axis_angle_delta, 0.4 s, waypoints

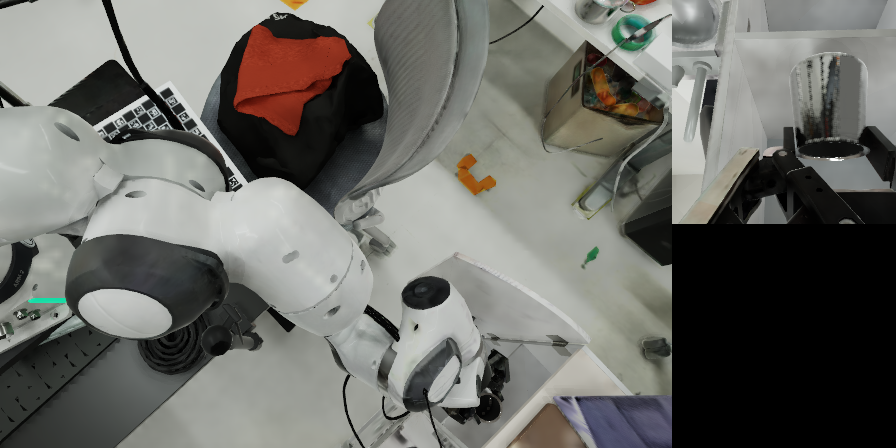R 674 429 97, 70 -3 -71, 3 100 -1, 56. Camera 392 309 950, -18 16 -97, 66 75 0

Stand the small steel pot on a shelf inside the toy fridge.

position: 3.2 0.8 -2.1; rotation: 0.29 -0.33 -0.90 1.9; gripper: 1.6
